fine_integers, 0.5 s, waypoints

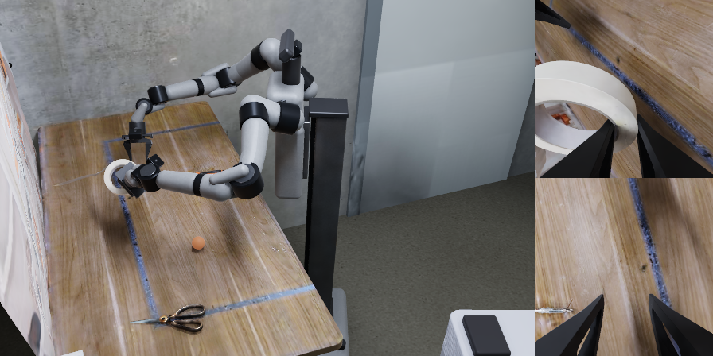R 554 23 123, -7 52 -85, 98 20 4, 48. L 528 210 138, 31 -55 -78, -72 40 -57, 23. Base. Camera -16 1738 1247, 6 -82 -56, -100 -7 0
55388,2293,12260,-16927,-20933,-5158,4839,52804,21035,13826,-13492,26069,-10442,2256,0,0,0

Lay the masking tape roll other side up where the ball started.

54771,510,16705,-13070,-20356,-11557,4798,52812,21038,13840,-13467,26066,-10446,1793,3,1,0
